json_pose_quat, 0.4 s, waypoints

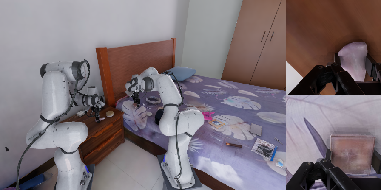R 731 -138 36, -2 0 -100, 94 35 -2, 68. L 552 248 10, 1 -1 -100, 99 12 1, 46. Camera -535 -9 794, 88 -14 -45, -16 -99 0
{"right": {"position": [0.731, -0.138, 0.036], "rotation": [0.009, -0.570, -0.821, 0.004], "gripper": 0.068}, "left": {"position": [0.552, 0.248, 0.010], "rotation": [0.007, 0.661, 0.750, -0.001], "gripper": 0.046}}

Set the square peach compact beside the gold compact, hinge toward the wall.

{"right": {"position": [0.728, -0.140, 0.043], "rotation": [0.009, -0.568, -0.823, 0.005], "gripper": 0.028}, "left": {"position": [0.550, 0.249, 0.015], "rotation": [0.006, 0.663, 0.749, -0.002], "gripper": 0.045}}
